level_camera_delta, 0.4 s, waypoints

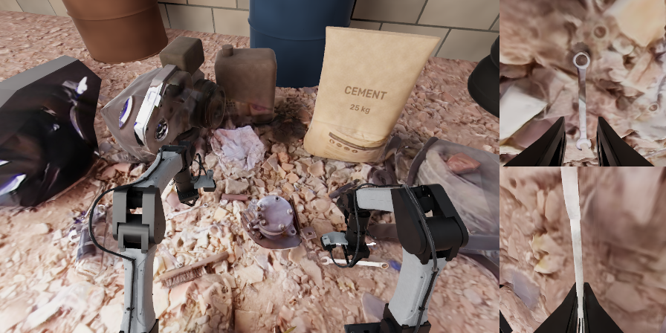R 308 828 278, -3 88 -47, 9 47 88, 5. L -234 779 493, 0 100 -2, 34 -2 -94, 31. Camera 850, -2 77 64, 100 2 0

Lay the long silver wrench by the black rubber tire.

R500493481490499500495 L501498502501500500499
